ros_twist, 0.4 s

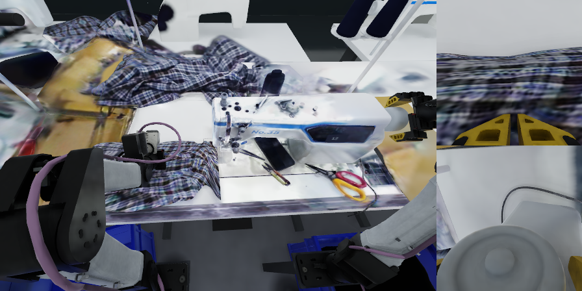R 382 -525 176, 43 11 -89, -90 3 -43, 94. L 382 277 21, 71 -1 -71, -1 -100 0, 5. Camera 20 83 596, 56 -5 -82, -6 -100 3

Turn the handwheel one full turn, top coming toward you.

right_twist: {linear: {x: 0.030, y: -0.008, z: -0.003}, angular: {x: -0.05, y: 0.08, z: 0.03}}
right_gripper: {position: 0.094}
left_twist: {linear: {x: 0.000, y: 0.000, z: 0.000}, angular: {x: 0.00, y: 0.00, z: 0.00}}
left_gripper: {position: 0.005}
